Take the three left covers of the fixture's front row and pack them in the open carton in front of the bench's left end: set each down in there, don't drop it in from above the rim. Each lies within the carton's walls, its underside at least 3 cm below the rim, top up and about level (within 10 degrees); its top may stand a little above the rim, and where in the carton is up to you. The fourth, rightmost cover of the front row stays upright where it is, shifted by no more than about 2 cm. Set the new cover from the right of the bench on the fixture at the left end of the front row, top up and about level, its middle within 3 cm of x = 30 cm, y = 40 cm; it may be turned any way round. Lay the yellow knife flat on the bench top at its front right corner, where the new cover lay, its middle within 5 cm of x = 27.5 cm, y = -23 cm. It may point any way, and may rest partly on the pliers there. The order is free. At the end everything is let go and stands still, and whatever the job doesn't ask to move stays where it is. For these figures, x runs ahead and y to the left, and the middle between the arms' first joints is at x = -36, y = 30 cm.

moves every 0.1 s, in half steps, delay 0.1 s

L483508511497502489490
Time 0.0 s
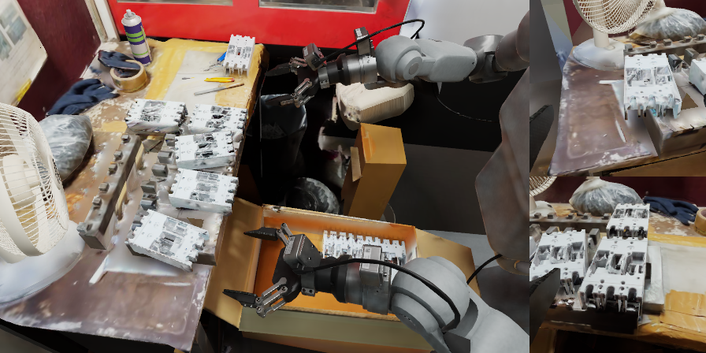C554 R496642417403526497498501600101e647655457 L483642313408529526527500596101e615654235

L466516521493502478490
L448512529492502473493e354426463
L441516534487504468500e329374442
L435514524483504468500
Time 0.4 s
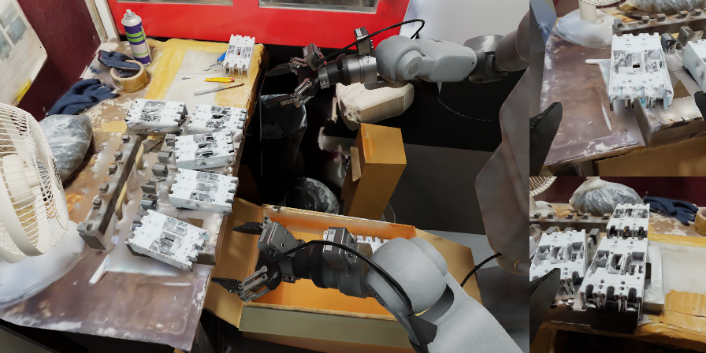C554 R496642417403526497498501600101e647655457 L477648319416547527529498596091e597647234

L435516529484504466500
L434516526485504469500e367360510
L436512518485502474500
L455504503488500484500
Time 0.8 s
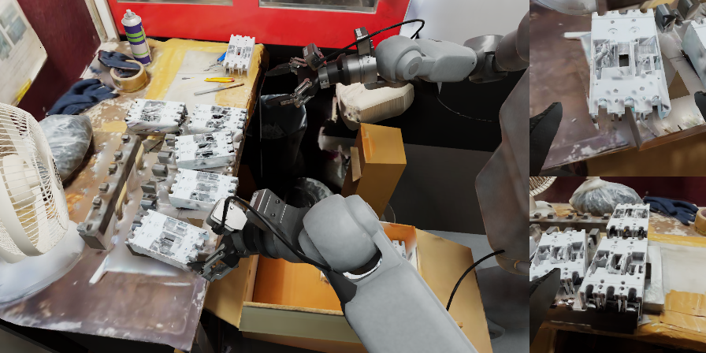C554 R496642417403526497498501600101e647655457 L466653327432569525533498594091e569622232

L464504508491500486500e448422520
L471512512493500483500
L468504508493500487500
L474506506494500490500e468432521
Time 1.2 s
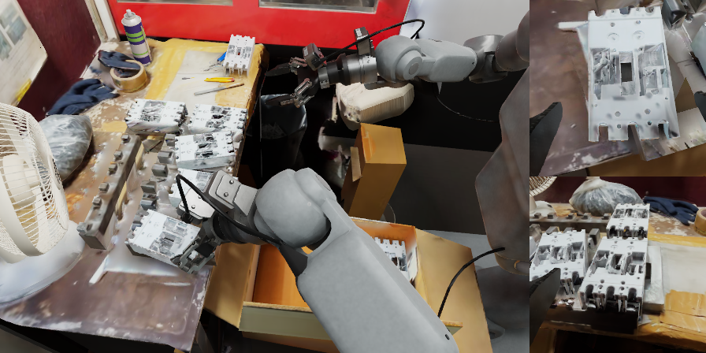C554 R496642417403526497498501600101e647655457 L460655329441578521534499594091e558606237

L478506504496500491500
L480502503495500493500
L486504501497500494500e483454516
L486502504497502494500e484452517
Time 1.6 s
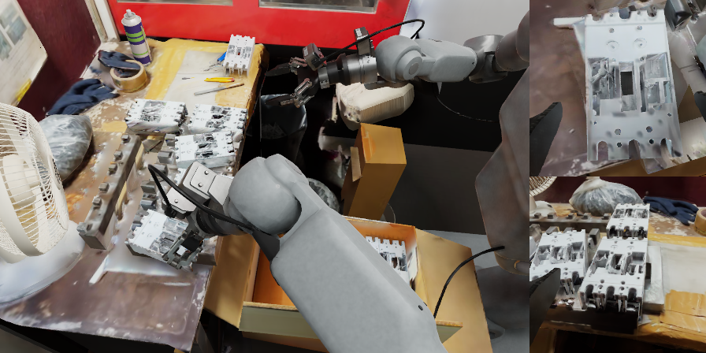C554 R496642417403526497498501600101e647655457 L457656331446582520534500594091e552596241

L486502501497500494500
L485502503497500494500
L490504502e489456517
L493500496
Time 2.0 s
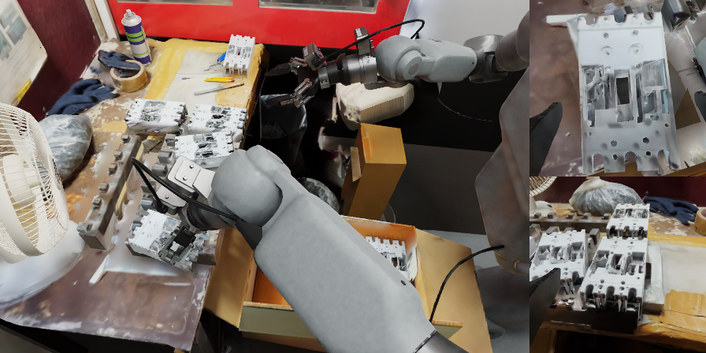C554 R496642417403526497498501600101e647655457 L455657332451585519535499594091e549589244

L497498496
hold
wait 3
L497506501
L494510503
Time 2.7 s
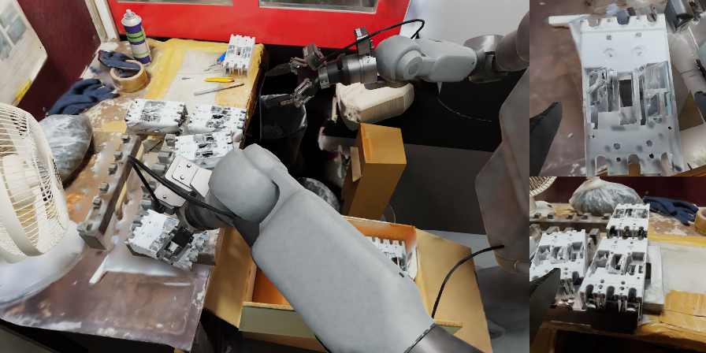C554 R496642417403526497498501600101e647655457 L454657332451585518535500594091e549585245

L494514503e493474512
L495514502e495464513
L493510496
L494512499
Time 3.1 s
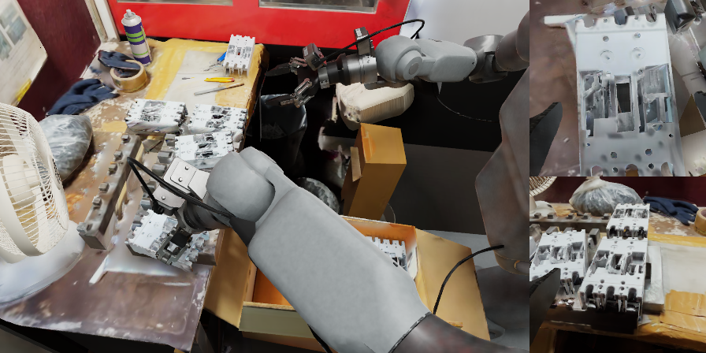C554 R496642417403526497498501600101e647655457 L453660333451585518535500594091e548582247

L496514500
L497518501e495472513
L497518501e496464516
L496512495
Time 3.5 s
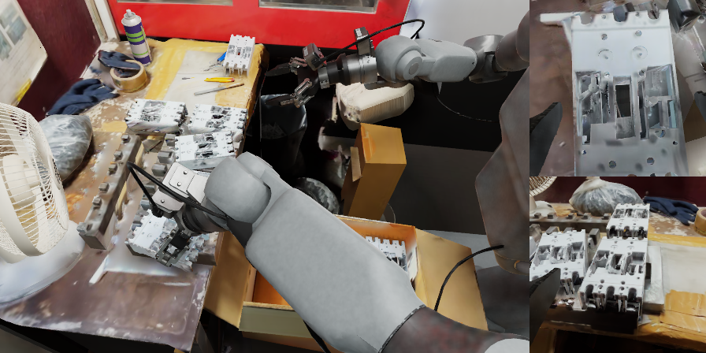C554 R496642417403526497498501600101e647655457 L452663334451585519535499594091e547580249

L493514496
L496514500
L497518501e494480515
L497518501e495474518
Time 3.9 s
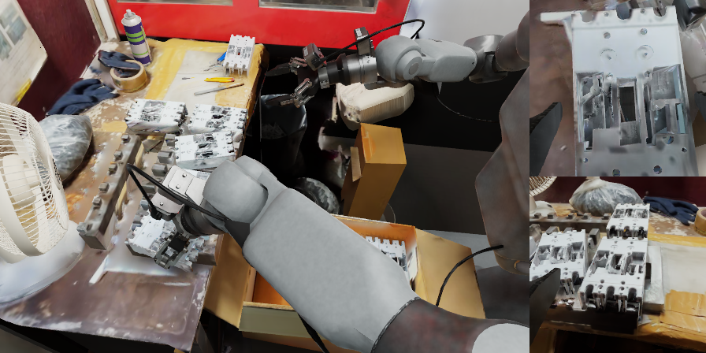C554 R496642417403526497498501600101e647655457 L451665334451585519535500594091e546578251

L496508495
L497502496
hold
hold
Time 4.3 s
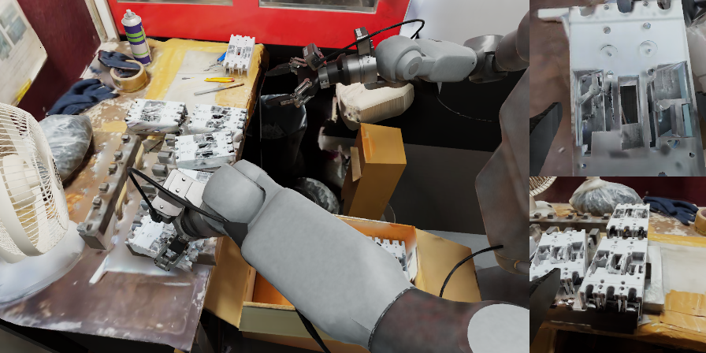C554 R496642417403526497498501600101e647655457 L451667333451585518535500594091e546575253

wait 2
L500500500500500500460
L500500500500500500460
L500500500500500500460
L500498500500500500460e499476511
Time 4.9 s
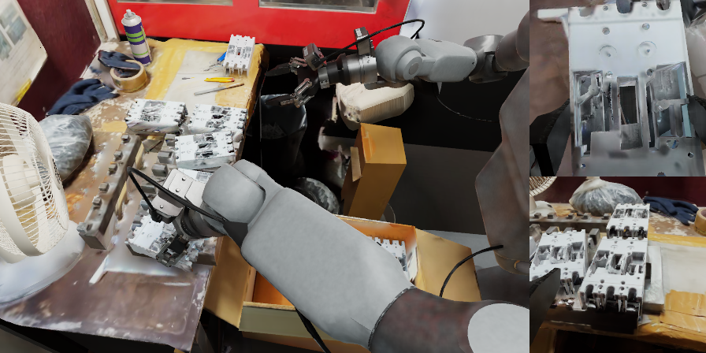C554 R496642417403526497498501600101e647655457 L451667333451585518535500594074e546574253

L500498500500500500460e500470513
L499498497497500501460
L517474498
L538448498
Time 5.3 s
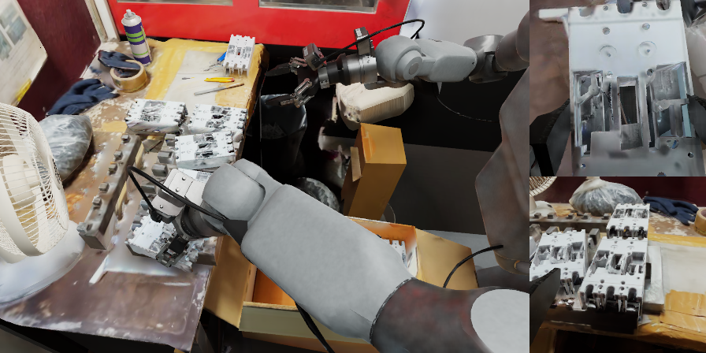C554 R496642417403526497498501600101e647655457 L451666333451585517534501594074e546571253

L555454502502496501490
L568478505502494501490e524464481
L580498507501496498490e520470484
L555498500
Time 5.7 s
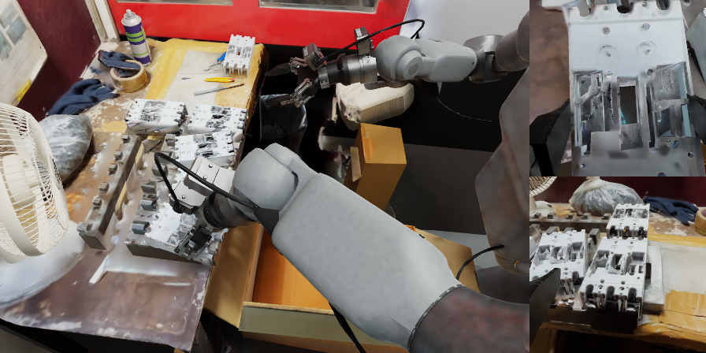C554 R496642417403526497498501600101e647655457 L462660333450585516531500595074e550567249

L554500502500496500490
L564500500500492500490
L580504504499494497490
L555504502
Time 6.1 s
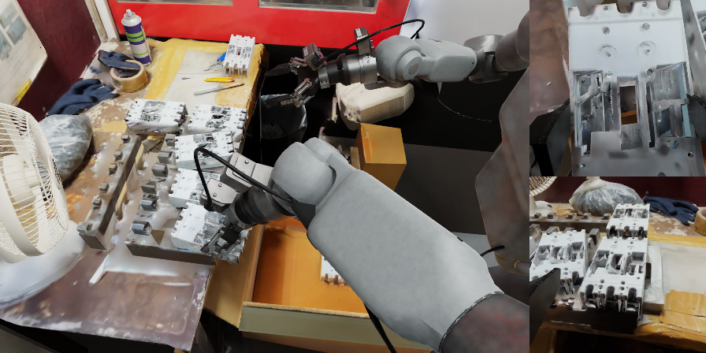C554 R496642417403526497498501600101e647655457 L474659334449585514527501596074e553565246

L554506502501496498490e508506486
L564506498500492500490e509510484
L581512505501494498490
L560512507
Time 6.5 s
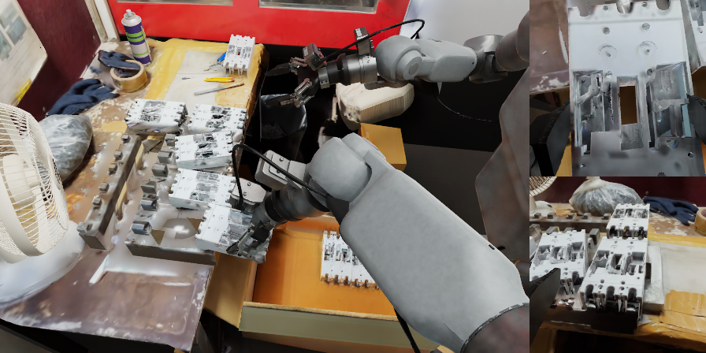C554 R496642417403526497498501600101e647655457 L485659334448584512523501597074e555566243

L553522503501496498490
L559532500501492498490
L576544502499494497490e489524503
L554532502e492520502
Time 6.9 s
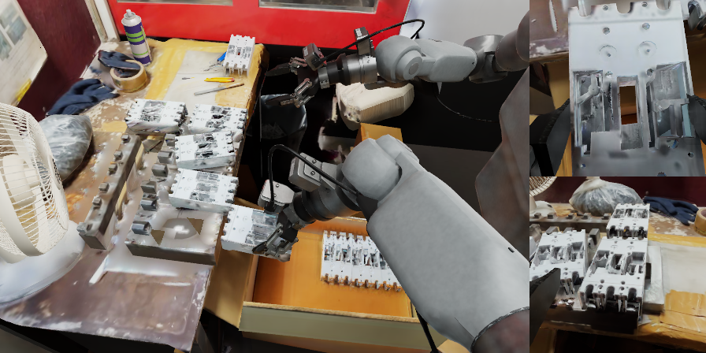C554 R496642417403526497498501600101e647655457 L496663335447584510519500598074e554568243

L546544504500498496490
L538554500
L553572499498496495490
L538552498497496496490
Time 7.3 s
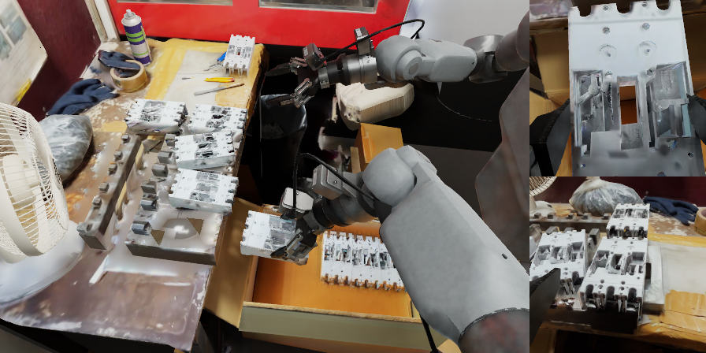C554 R496642417403526497498501600101e647655457 L504671336447584509517500599074e552574244

L526556498
L519568499e483542516
L525584495498498495490e482552517
L519560494498496495490
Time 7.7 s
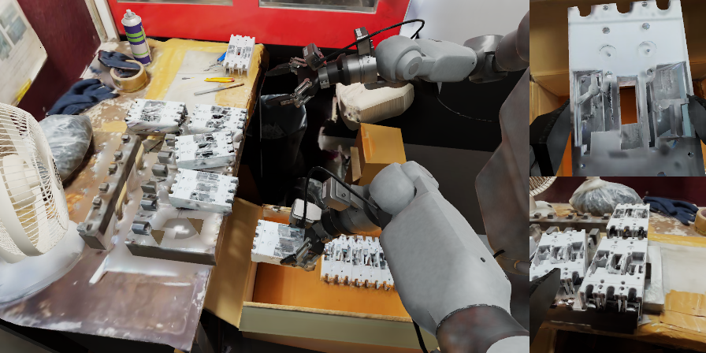C554 R496642417403526497498501600101e647655457 L509682337447584509516500599074e548580248

L511558497
L505570498
L512584495
L511560492
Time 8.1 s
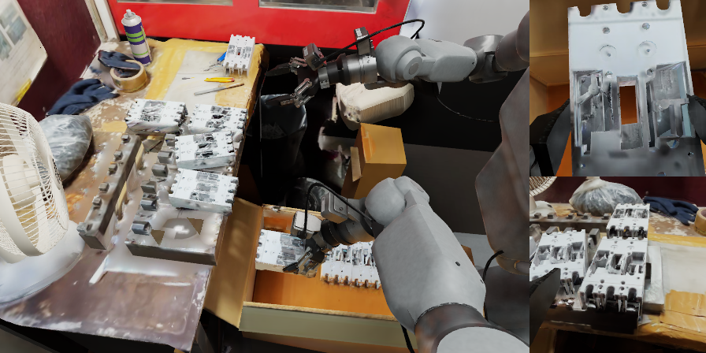C554 R496642417403526497498501600101e647655457 L510694337447585508515500599074e545588251

L508558493498498499490e493538512
L504568497e494550515
L512584495
L507558495
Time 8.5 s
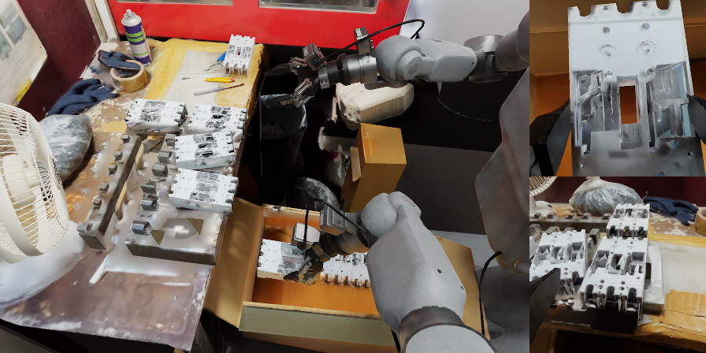C554 R496642417403526497498501600101e647655457 L511706338447584508514500599074e544597254

L508558493497498496490
L504568497
L507580495
L505552491e502534508
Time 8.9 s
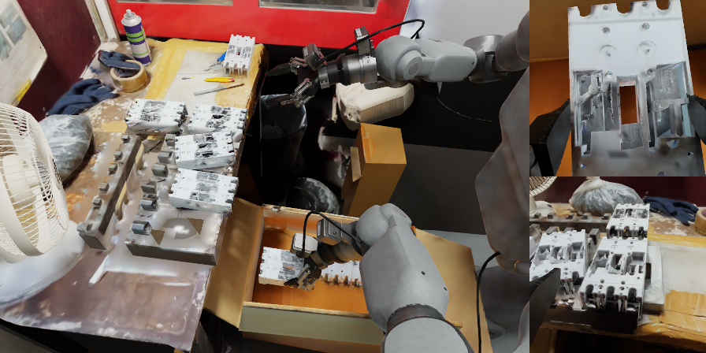C554 R496642417403526497498501600101e647655457 L511718338448585507513499599074e543605257

L502548492e506534506
L500554496
L504554493
L503544495
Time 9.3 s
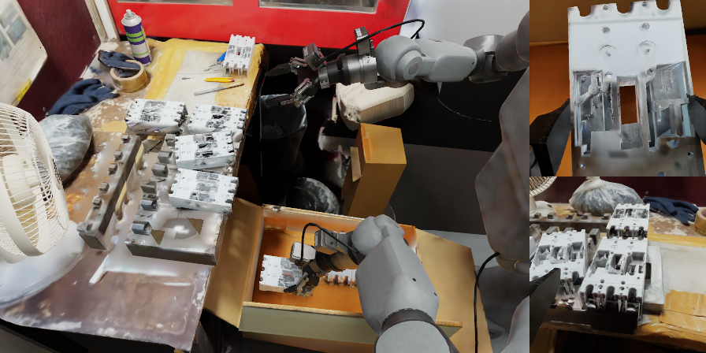C554 R496642417403526497498501600101e647655457 L512728338448585507513500599074e544612259

L501538494
L503532495
L503526495
L502516496
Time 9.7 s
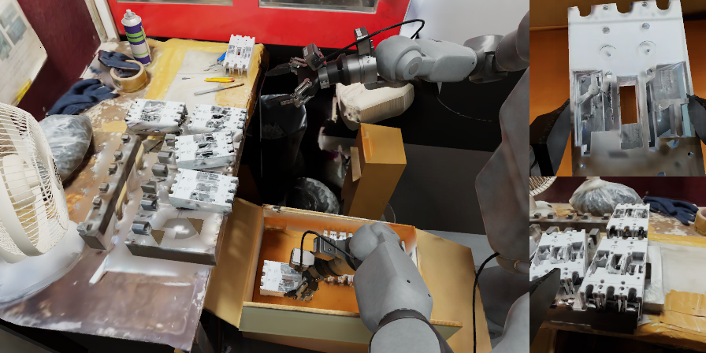C554 R496642417403526497498501600101e647655457 L512734338448585507513500599074e544616261

L502514496
L501514498
L502518496
L502518496e503512504
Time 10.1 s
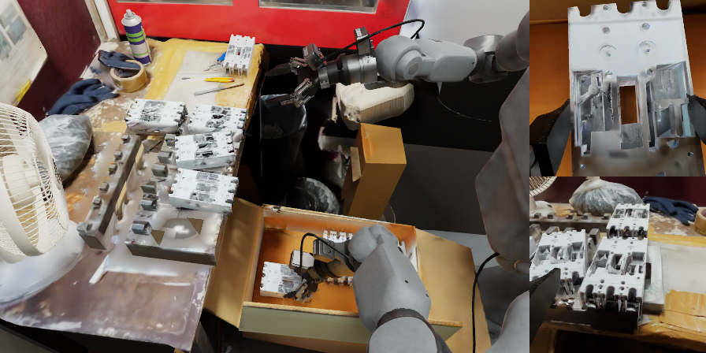C554 R496642417403526497498501600101e647655457 L512737338448585507513500599074e545618261

L502518496e504512502
L500512496
L498504495
hold
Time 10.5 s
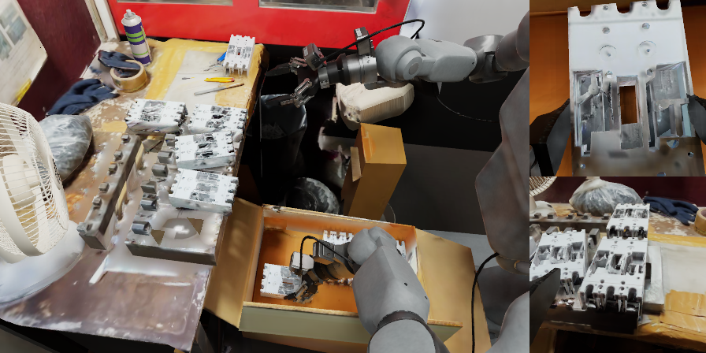C554 R496642417403526497498501600101e647655457 L512739338448585507513500599074e546620261

hold
hold
hold
hold
hold
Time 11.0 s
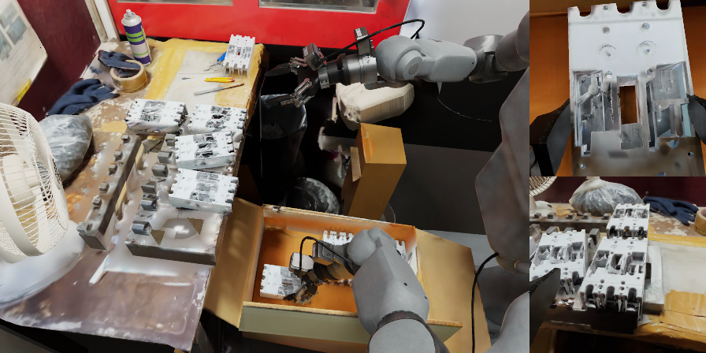C554 R496642417403526497498501600101e647655457 L512739337448585506513500599074e545620261

hold
hold
hold
R495502518499508493500 L500500500500500500517
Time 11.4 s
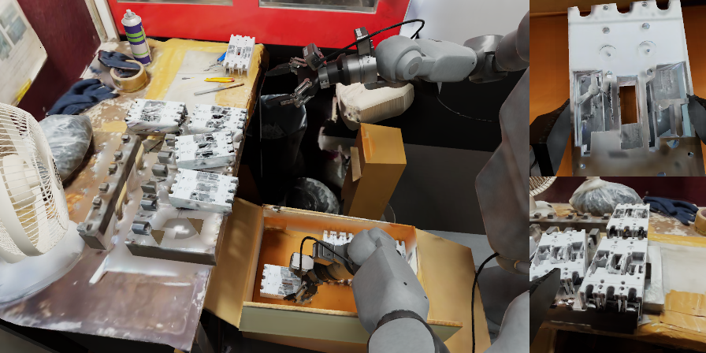C554 R496642417403526497498501600101e646655457 L512739337448585507513500599074e545619262

R491506534499516486500 L500500500500500500517
R484498546498524483500e439508499 L500500500500500500515
R481500556495528479500e421478528 L503500499500500500505
R480500555495526479500 L500474500
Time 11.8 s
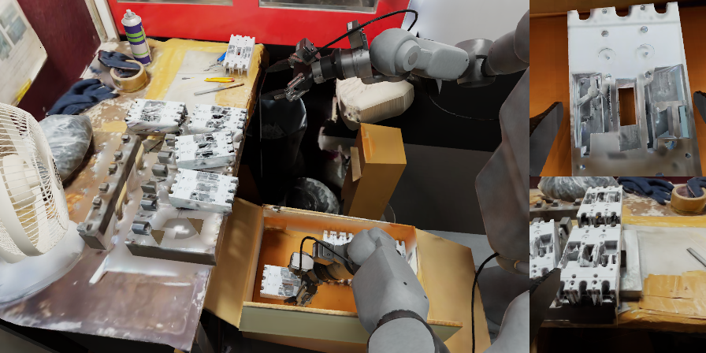C554 R494644425408538510512503599101e638656456 L512739337448585507513500599090e545619261

R478500558497526480500 L496448500
R480500550496524482500e426466524 L489430503
R483500545495522484500e434470517 L487426507
R484500539496518486500 L489432508e504474475
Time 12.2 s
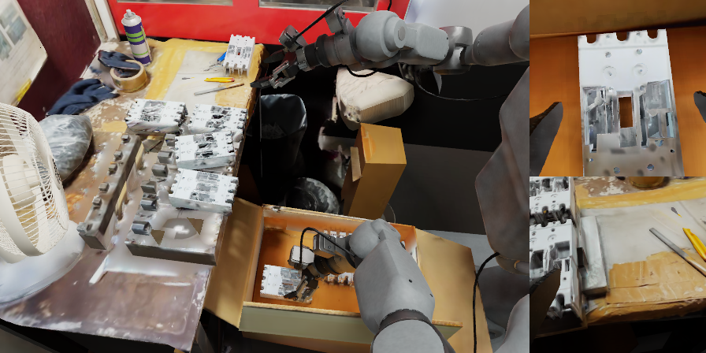C554 R491646437420554526533504594101e621650461 L511727338448585506513501599090e544613259

R484504539495518488500 L488432509e506478476
R485508540493520487500e454474509 L487430511
R487508536494520490500e457462520 L485430515
R488504543496522491500 L483430514
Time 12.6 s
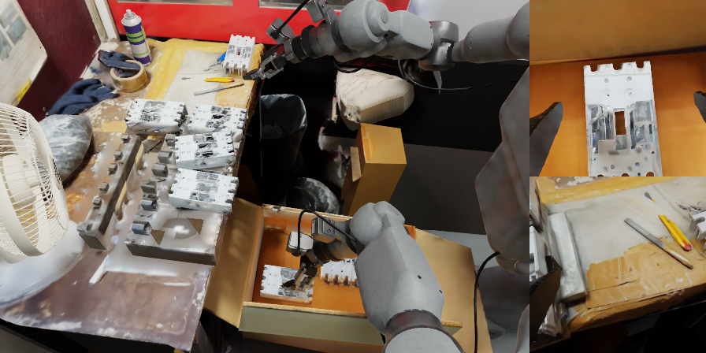C554 R489647444428561533544505590101e612646462 L509716340448585506513500599090e544608256

R489510542493522487500 L486430513
R488508539494520490500e468368576 L484432512e503478486
R489502555500522491500 L484432512e505480487
R488512543496524491500 L484430512502502501500
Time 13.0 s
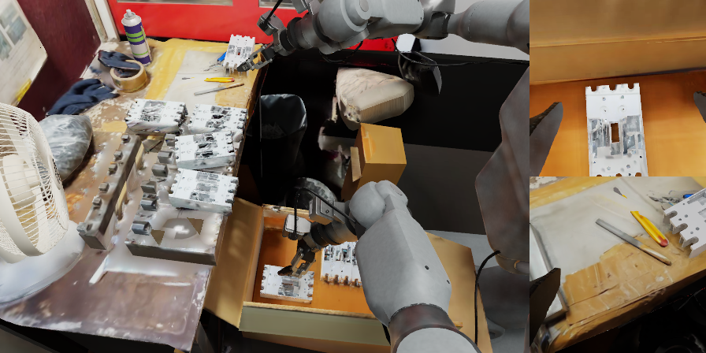C554 R487649452438568540558506581101e605629471 L507703342448585506513501599090e544602254

R490510544496524491500e467408523 L483432514
R491508547498524492500 L483432511
R491508547498524495500 L483428514
R492510545498522495500 L483430514
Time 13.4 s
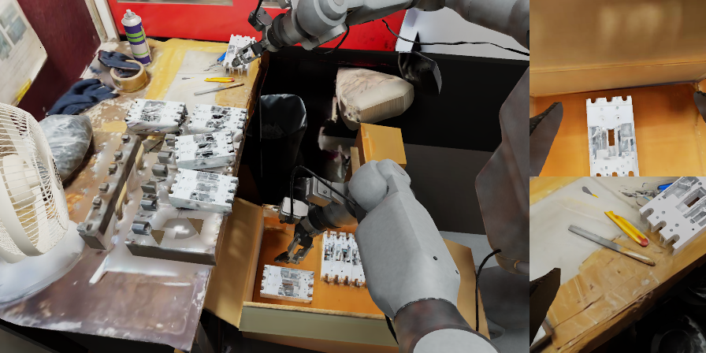C554 R485652460449573546571505570101e599612475 L504689345449586507514500599090e544596253

R492514541498524495500 L483430514
R492516541497528496500e465444493 L483430516
R493514539497524496500 L480432516
R492512544499524497500 L473434517e496452512
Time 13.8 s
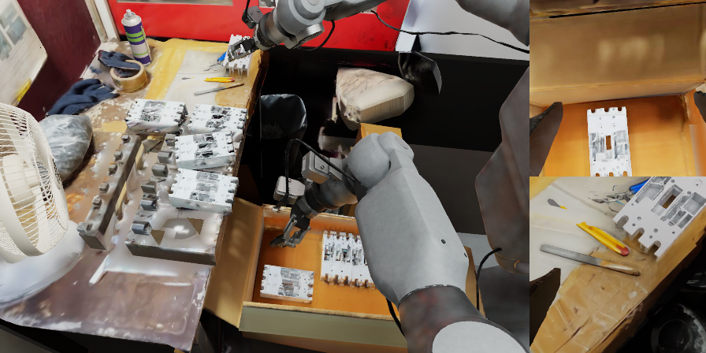C554 R484656468460576552583505556101e593602474 L502676348449586508515500599090e544589254

R493518542499528497500e467462485 L465434518e497448514
R494516537499524497500 L461436518500502504500
R493514539499524497500 L456448519
R496520541498528499500e466474479 L447456524
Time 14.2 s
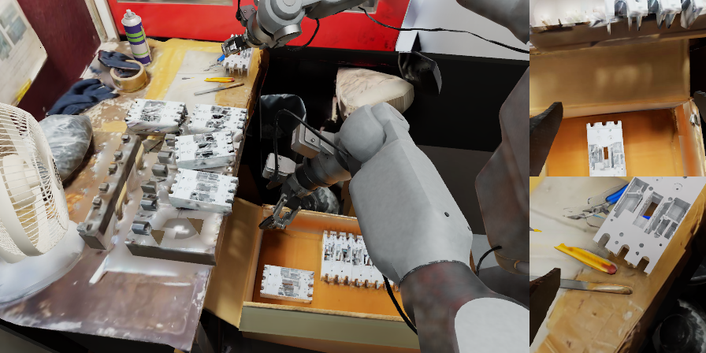C554 R483659475471577557591504541101e586597471 L496664351448585508516500599090e543582256

R494516540501526498500 L445460523
R492516544499526497500 L440470522
R493520542496530498500 L435478524
R497514535498522499500 L449486516
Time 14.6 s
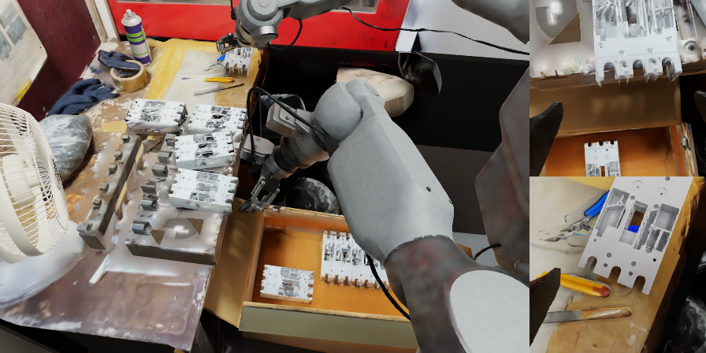C554 R481664482483579559597503523101e580594466 L486658357448585508516500599090e541579261

R499510531500518500500 L455494512
R498512529498520499500e474484477 L458500514
R499514522499516497500e474482477 L463502510
R496502525503512499500 L468502508
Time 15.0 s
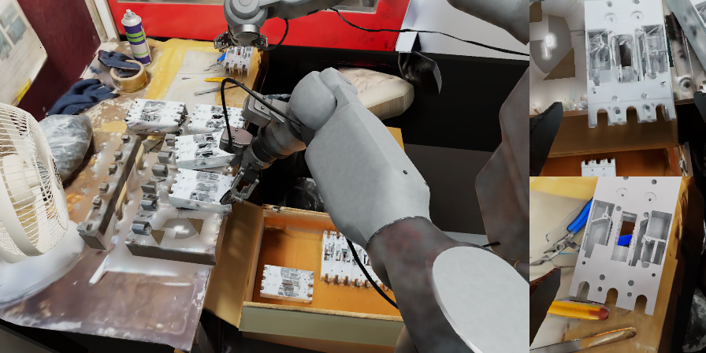C554 R481667488493580560600502508101e574593462 L476657360448585508516500599090e539579266

R497504519500512500500 L473504508500500500500
R497506514500510500500 L477504506
R501508512498508499500 L481504501
R500506509498506499500 L485504503
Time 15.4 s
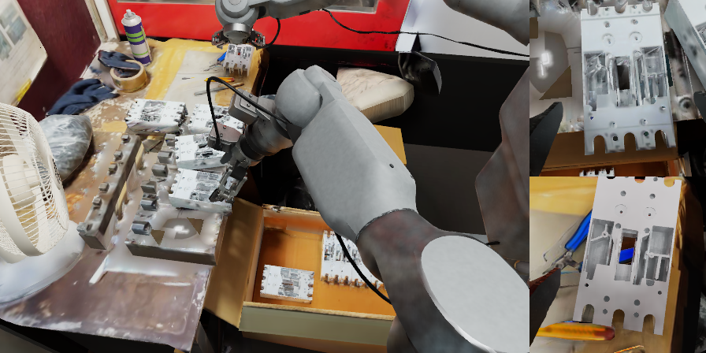C554 R481668491497580560600502501101e571593459 L472657362448585509516500599090e538579268

R500506509500506500500 L485504503
R499506506500506500500 L485504503
R499506506498506499500 L483504502
R500504504 L490504502
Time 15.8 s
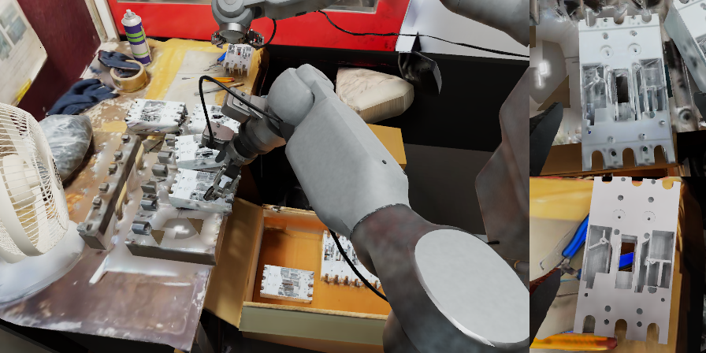C554 R480669493499580560600502498101e570593457 L469657363448585509516500599090e538580270

L495504497e498514499
L499504497e499514497
hold
L497500496
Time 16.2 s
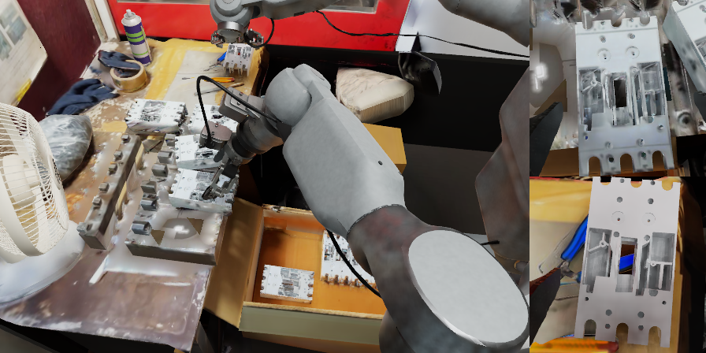C554 R480669493500580560600502497101e569594457 L469658363448585509516500599090e537581270

L497500494
L497500496
hold
hold
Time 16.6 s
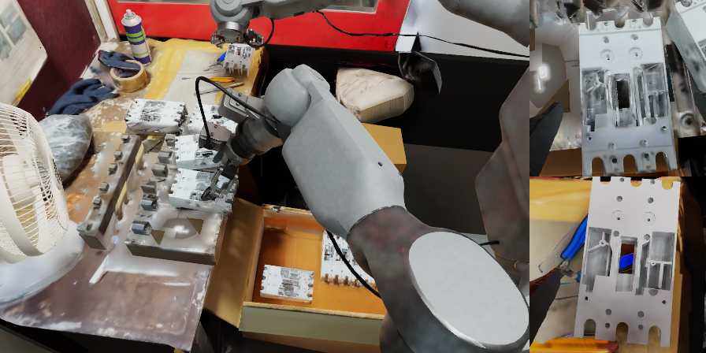C554 R480669493500580560600502497101e569594456 L468657363448585508516500599090e537581270

hold
R498504504501506503500 L497504501
R494508506501510503500 L495508502
R493510510501510503500 L495512504
R493508512500512504500 L495512504
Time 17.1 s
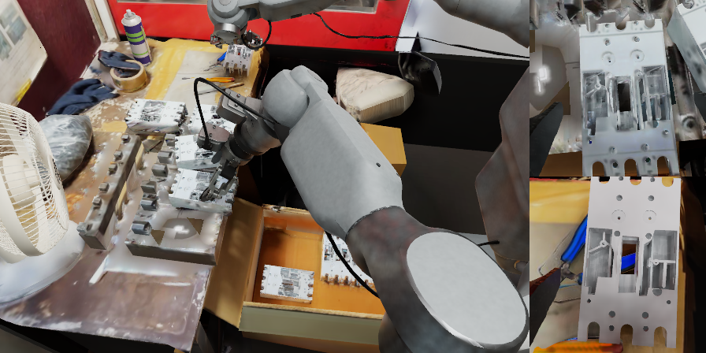C554 R480670494502580560600503493101e568594455 L468658363447585508516500599090e537582270

R496506512501510503500 L496510503
R498508508 L497512501
R499512506 L497514501
R501514507 L496518503
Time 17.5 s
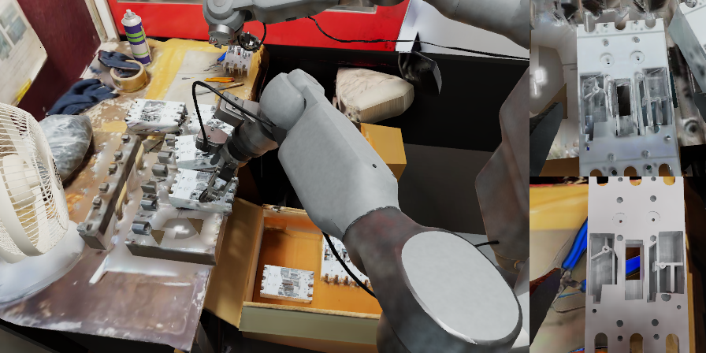C554 R479672495504580560599504488101e566596452 L467660363448585508516500599090e537583271

R501514507 L496516503
R499512506 L497516501
R499512506 L497516501
R499514506 L496516503
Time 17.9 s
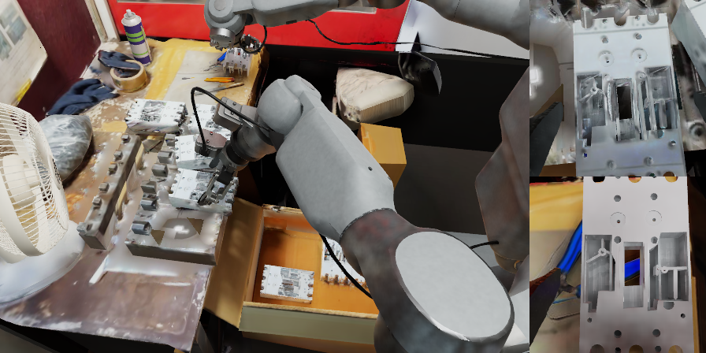C554 R480674496504580560599504487101e566597452 L466663363448585508516500599090e537584271

R499514506 L496518503
R499514506 L496516503
R500512504 L497516501
R501508503 L499510502
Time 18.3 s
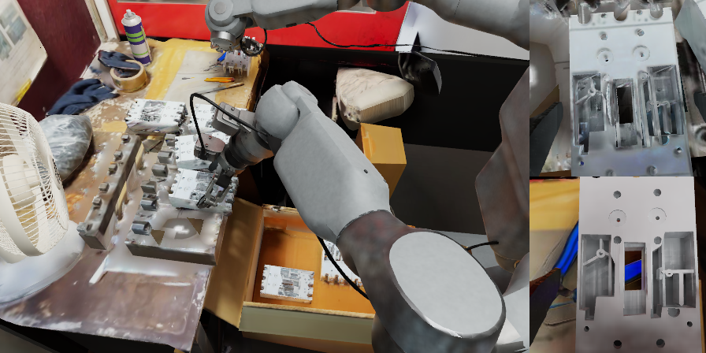C554 R480677497504580560599504487101e566599452 L465666363448585508516500599090e536586272

L499506502e499512502
Le499510502
hold
hold
